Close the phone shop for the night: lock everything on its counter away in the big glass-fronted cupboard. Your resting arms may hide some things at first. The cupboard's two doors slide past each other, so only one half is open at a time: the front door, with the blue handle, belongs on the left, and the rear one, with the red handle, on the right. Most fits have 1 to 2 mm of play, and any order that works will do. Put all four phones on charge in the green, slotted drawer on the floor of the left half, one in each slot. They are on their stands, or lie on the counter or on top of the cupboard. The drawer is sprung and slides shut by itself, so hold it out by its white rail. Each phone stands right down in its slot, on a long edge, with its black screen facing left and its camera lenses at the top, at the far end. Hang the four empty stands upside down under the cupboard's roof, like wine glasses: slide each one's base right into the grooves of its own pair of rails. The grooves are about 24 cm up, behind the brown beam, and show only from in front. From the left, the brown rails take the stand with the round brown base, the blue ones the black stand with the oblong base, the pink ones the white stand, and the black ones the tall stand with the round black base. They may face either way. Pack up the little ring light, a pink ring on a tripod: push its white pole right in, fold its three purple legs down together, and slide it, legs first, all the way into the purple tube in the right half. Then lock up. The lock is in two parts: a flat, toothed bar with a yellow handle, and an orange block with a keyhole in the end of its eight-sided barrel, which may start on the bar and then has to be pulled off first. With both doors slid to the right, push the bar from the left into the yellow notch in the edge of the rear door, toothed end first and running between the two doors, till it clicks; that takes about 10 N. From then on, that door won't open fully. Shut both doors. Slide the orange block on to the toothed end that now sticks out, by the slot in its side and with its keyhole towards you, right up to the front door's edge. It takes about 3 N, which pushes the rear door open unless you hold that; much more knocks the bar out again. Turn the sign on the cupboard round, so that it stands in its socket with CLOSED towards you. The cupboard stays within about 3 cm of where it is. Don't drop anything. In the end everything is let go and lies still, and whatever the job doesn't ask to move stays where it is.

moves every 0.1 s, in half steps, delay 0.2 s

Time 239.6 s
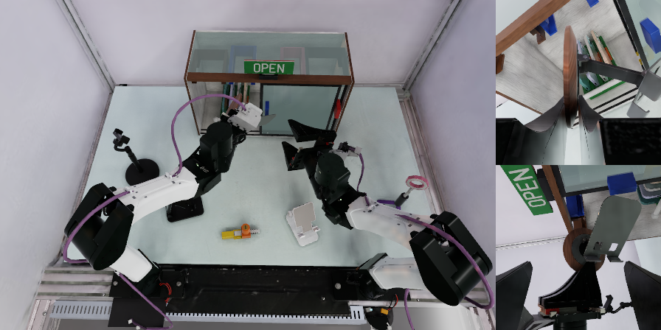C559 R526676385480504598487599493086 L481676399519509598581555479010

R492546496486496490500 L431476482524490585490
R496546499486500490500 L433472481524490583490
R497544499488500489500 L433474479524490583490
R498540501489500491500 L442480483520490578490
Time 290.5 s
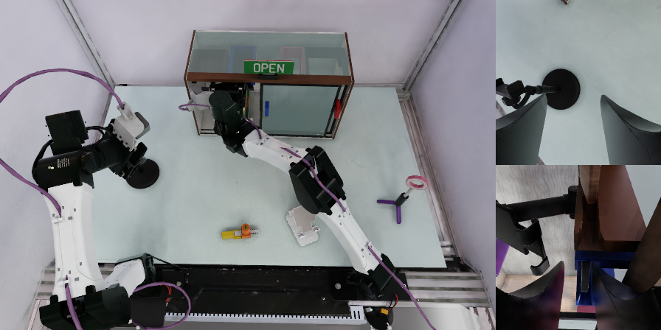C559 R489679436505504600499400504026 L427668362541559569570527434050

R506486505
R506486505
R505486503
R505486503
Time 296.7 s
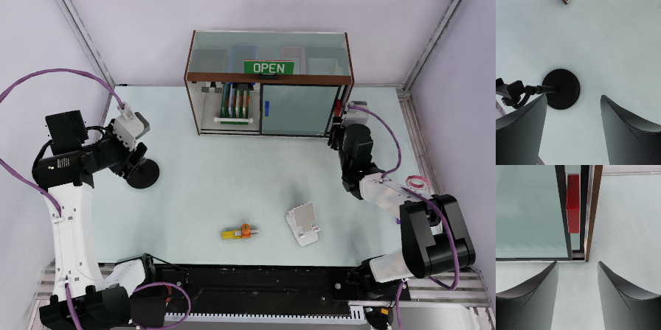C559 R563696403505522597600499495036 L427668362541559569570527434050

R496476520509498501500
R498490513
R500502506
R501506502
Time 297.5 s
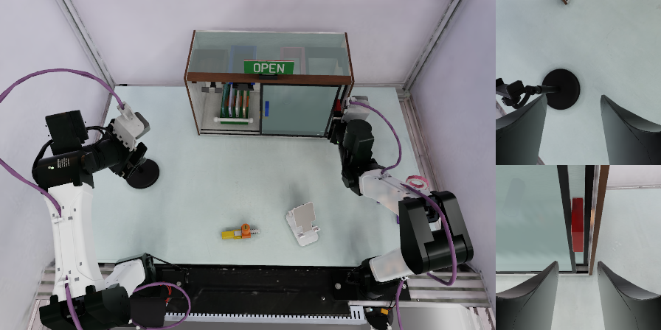C559 R562692406504517598600501496036 L427668362541559569570527434050

R501502510
R501504523
R502506533
R501508535497500499500
R501504523
R498502521
R499504517
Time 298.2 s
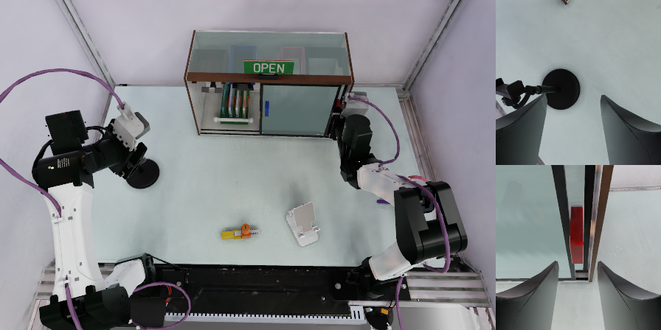C559 R563693411504518598600501496036 L427668362541559569570527434051

R500508519
R500508513
R502504512
R500500515
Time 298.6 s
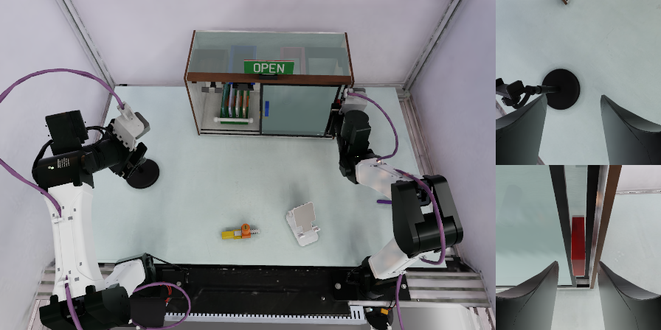C559 R563694414504518598600501496036 L427668362541559569570527434051

R502502518497498499500
R502504518
R499506511
R499508503
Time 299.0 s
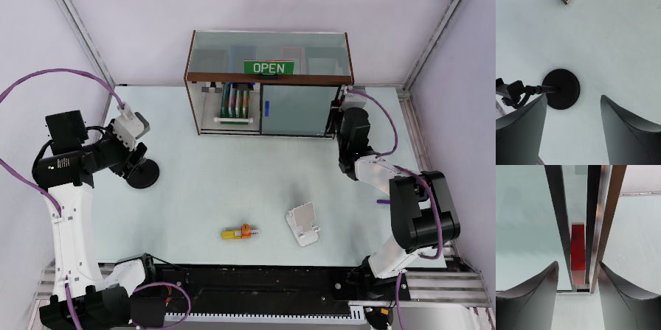C559 R563694417504518598600501496036 L427668362541559569570527434051

R499512498495500497464
R499512496495500497464
R499512496495500497478
R497512497496500499489
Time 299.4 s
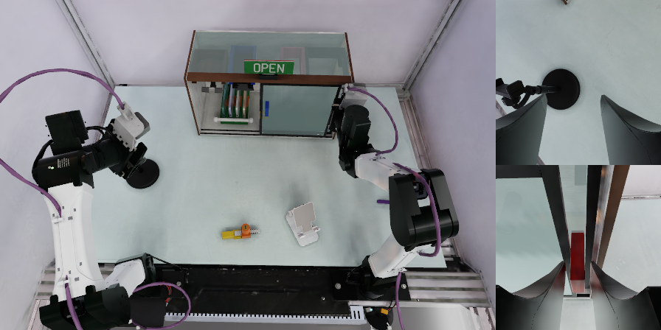C559 R563693418504517598600501496017 L427668362541559569570527434051

R497512497496500499489
R497512497496500499489
R499512498
R501512497
R501512497
R501512497
R501512497
R501512497
R499512498
R499512498
R474510498
R451510498500502500490
R414510500
R387508502
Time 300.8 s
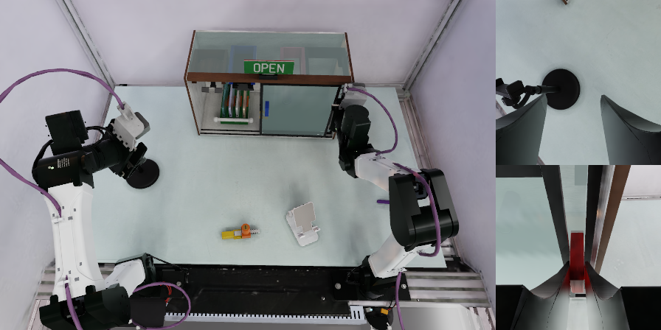C559 R562693418504517598600500496012 L427668362541559569570527434051

R375510502
R375510502
R377510503
R379510502
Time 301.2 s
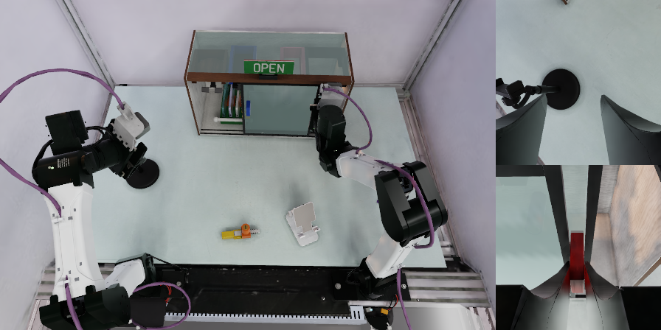C559 R546693419504516599600500496012 L427668362541559569570527434051

R379510502
R380510504
R400510502
R419510502
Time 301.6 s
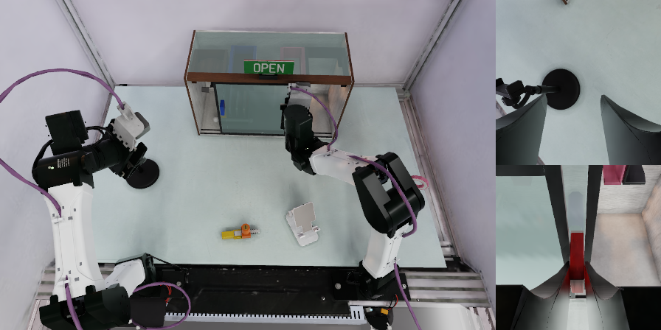C559 R526693420504516599600500496012 L427668362541559569570527434051

R450512501
R468512499
R477512499
R479512500496502499490
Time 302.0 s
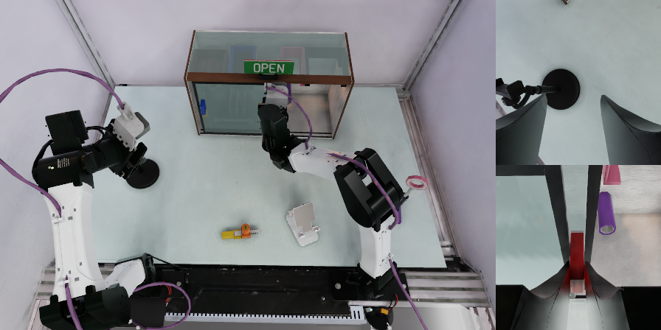C559 R512693420504516599600500496012 L427668362541559569570527434051

R475512500
R475512500
R477512499
R477512499
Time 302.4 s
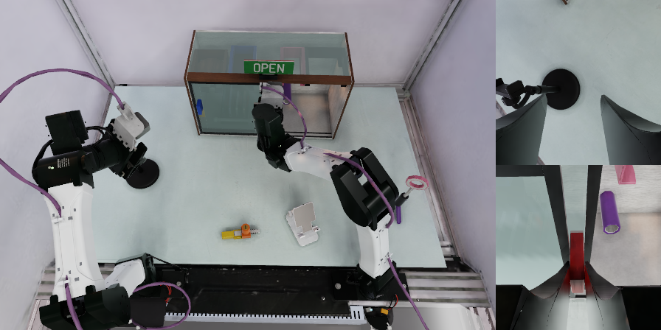C559 R510693421506516598600500494012 L427668362541559569570527434051

R477512499498494501490
R477512499498494501490
R477512499498492501490
R477512499498492501490
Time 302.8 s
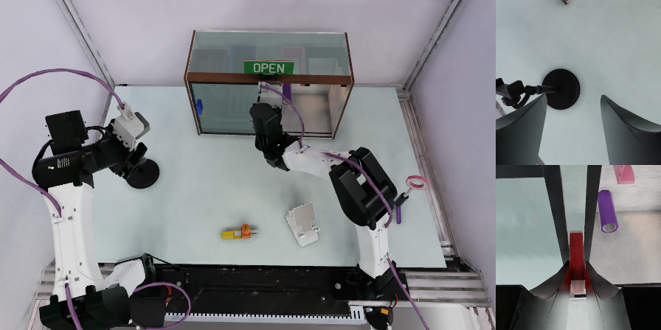C559 R510693421508517598600499492013 L427668362541559569570527434051

R477512499498492501490
R477512499498492501490
R477512499498492501524
R477512499498492501525
R477512499498492501522
R484506497
R491496497
R497494499
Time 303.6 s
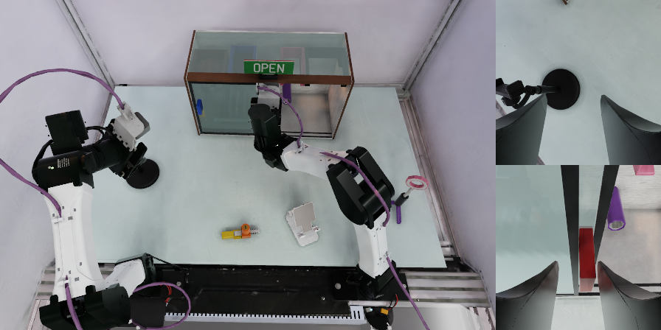C559 R508695421505518598600499495036 L427668362541559569570527434051

R500494500
R498494501
R498494501
R514486485504504505500 L527506527496500489483
R528478470506508506500 L555512554495500477483
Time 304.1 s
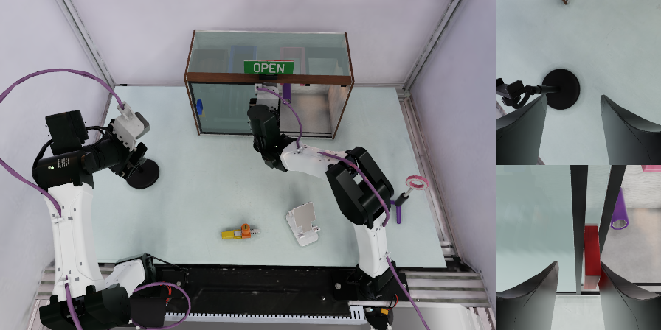C559 R507695421504518598600499496036 L427668362541559569570527434051

R531484440503508501500 L599532568486508469487
R536488413497506497500 L625550570480512464500
R534472414496504495500 L640556552475514466500
R535460426496502495500 L647554540473514467500
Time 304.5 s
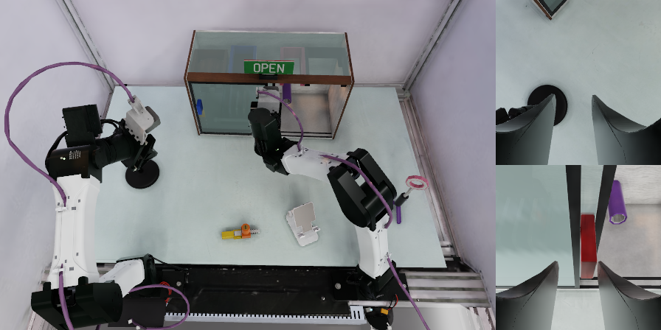C559 R508696416504519598600499496036 L437671367551559563568517429034

R550448451496502495500 L648550523474512470500
R562446470494504495500 L650552510472512471500
R568448475494504494500 L650554491469512474500
R568454475491502492500 L649554481469512476500
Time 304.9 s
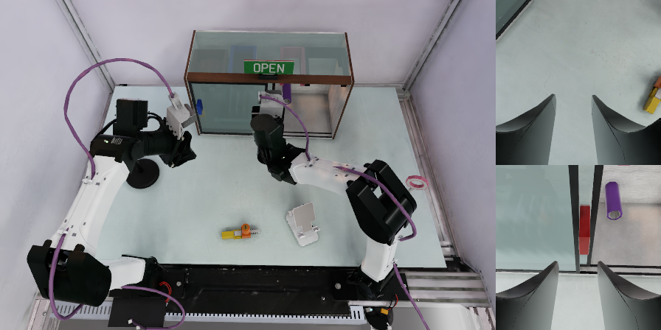C559 R508687407501517598600500499036 L460681370567560545559494420033

R573456471491502490500 L646554465468512479500
R575456466488500489500 L644554453467512481500
R585444457488500487500 L638552438468510485500
R596434447488500487500 L633552431469510487500
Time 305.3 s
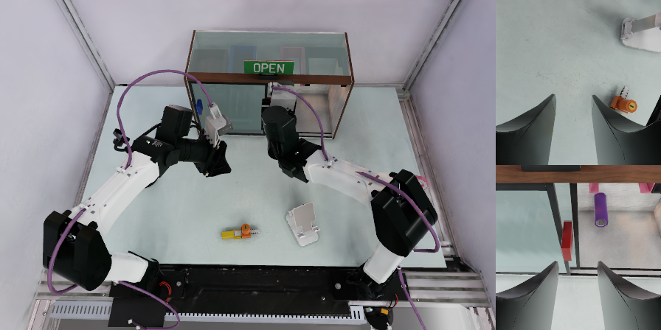C559 R515676404501518598600501499036 L483692363576560526549474417033

R603418440496504493500 L620554422470510491500
R604404436504508499500 L610554424470508493500
R575436453504506499500 L595550430477506495500
R548476472498504494500 L585546438482504495500
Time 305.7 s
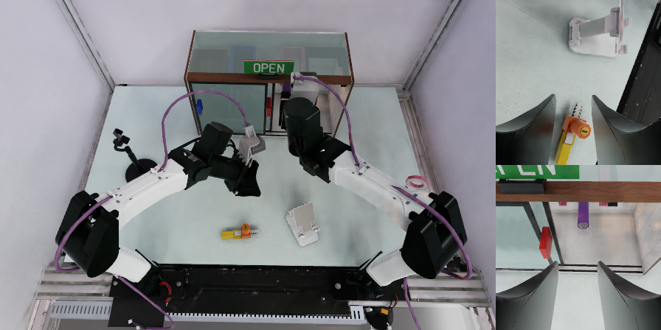C559 R527663397501518598600502499036 L503701350580560506539457419033

R527514492493504490500 L578534461492500494500
R516532499489504487500 L575524479498498494500
R515528502492504488500 L559532488499498496500
R515524502493504490500 L546542488496500501500
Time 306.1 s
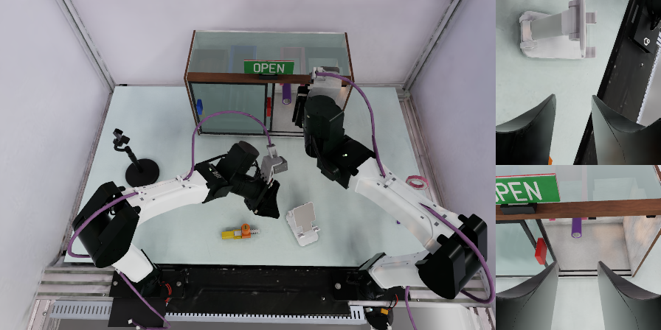C559 R532654393502514599600505498036 L515709338580560494534447422033

R513522502493504492500 L530530497
R513518502496502493500 L520516504
R508514500496502495500 L516500510505496496500
R504508499 L516494510507496496500
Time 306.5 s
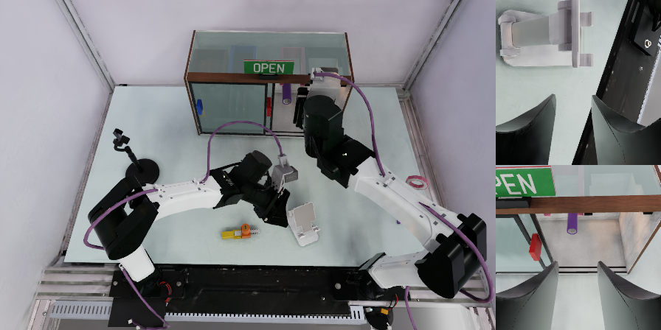C559 R533656393503517599600502497036 L520715334578562490534445424033

R501508497 L514494510507496496500
R501506497 L513496508505498496500
R500506500 L511496507505498496500
R500506500 L508498506
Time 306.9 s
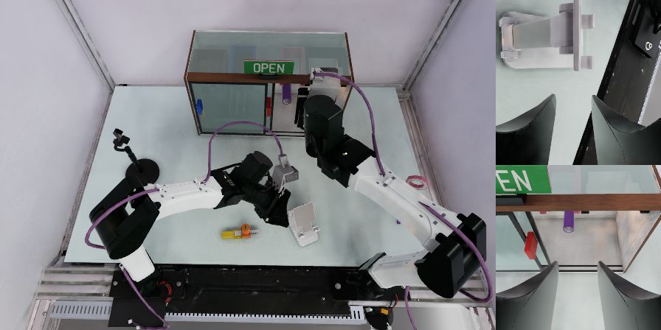C559 R534656393503517598600500496036 L521715335579561491534445424033

L505500503
hold
hold
hold
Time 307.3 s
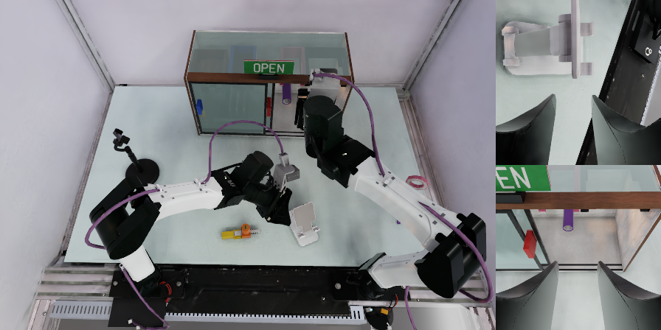C559 R534657393503518598600500496036 L522714335580560493534446423033

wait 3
L507506496
L514512491500502500500
L523518493
L528518495
L521508502
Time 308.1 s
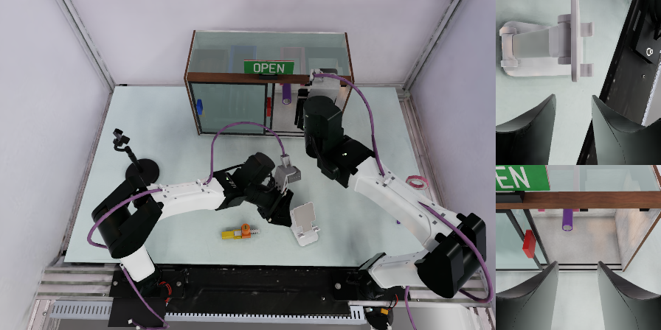C559 R534657393504518598600500496036 L523716335579561493534446423033

L523502505
L523496507505498494500
L525496507505500494500
L527498506
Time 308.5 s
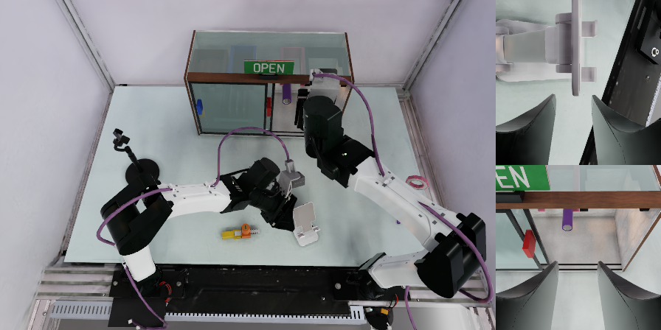C559 R534657393504518598600500496036 L526720333578562491534446423033

L528496508
L530492507503498495500
L528488510505498494500
L524484509505498494500
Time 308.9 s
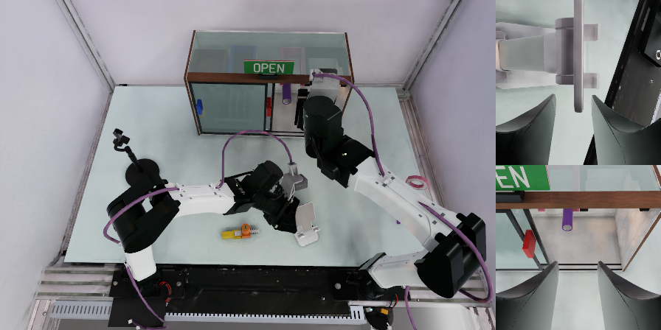C559 R534657393504518598600500496036 L528723333578562491534446423033

L518482511505498494500
L516482512505500494500
L514482510505500494500
L514482510505500494466
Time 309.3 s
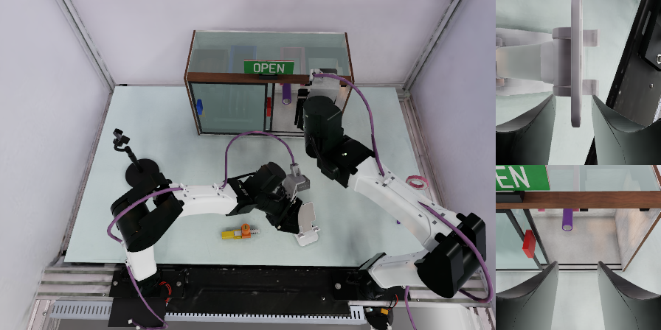C559 R534657393504518598600500496036 L529723333578562492535446423033

L511484509503500495466
L506490506501500497479
L499498504502500499495
L501496504502500499495
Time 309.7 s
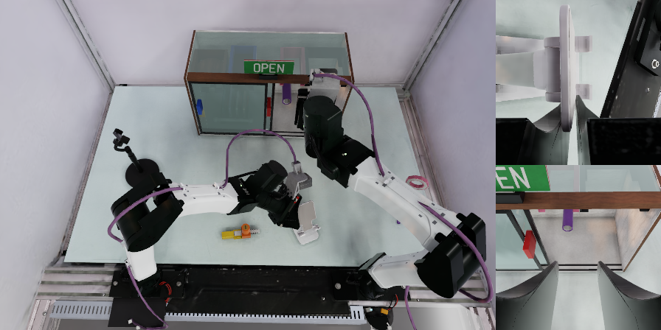C559 R534657393504518598600500496036 L531721333579560492534446423005

L501496504502500499495
L501496504
L501496502
hold
hold
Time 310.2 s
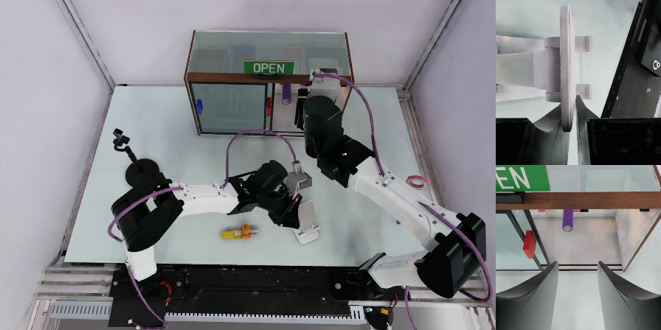C559 R534657393504518598600500496036 L531722334579561493534446423005

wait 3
L497488499498500501495
L492478496497500503495
L495454491497508497495
L497432484499514490495
L494402494503522470495
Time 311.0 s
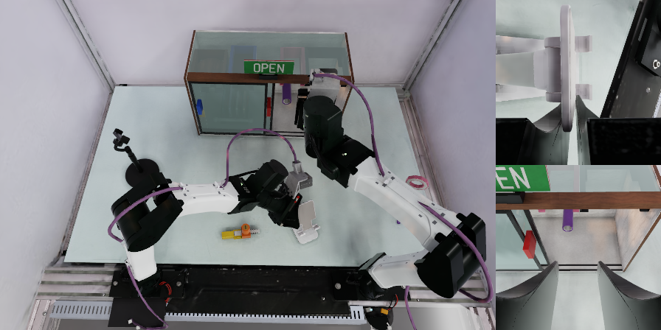C559 R534657393504518598600500496036 L531721334578562492535446423005

L490376503505526450495
R487498473509496529500 L477388541500522441495
R475498447518492557500 L467416569495516439495
R474506405522482577500 L460432588500514439495
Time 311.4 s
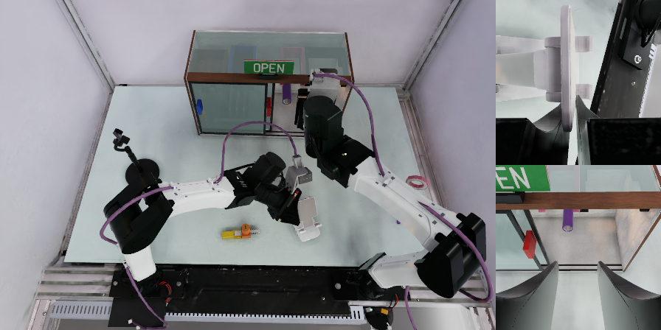C559 R534657393504518598600501496036 L530712335583554487525444421005

R471490375528472590500 L460434592504514438495
R474486372529466594500 L462422587514514439495
R471494379527462592500 L457412583521514439495
R466516393518458584500 L441390567533510444495
